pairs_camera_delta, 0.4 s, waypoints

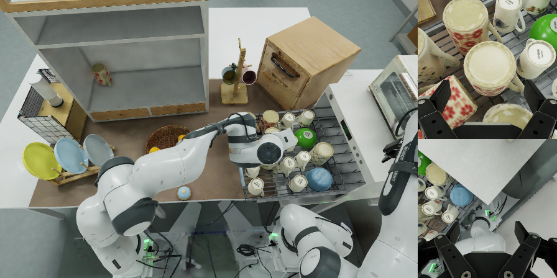R 591 98 700, 0 49 87, 72 61 -34, 88. L 277 -4 993, 28 -14 95, 90 39 -21, 88. Camera 1090, 0 -49 -87

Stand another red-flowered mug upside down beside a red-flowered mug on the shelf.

R: position x=+0 y=+0 z=+0 | L: position x=+20 y=-13 z=+52 rotation rx=+0.0 ry=+0.3 rz=-0.7
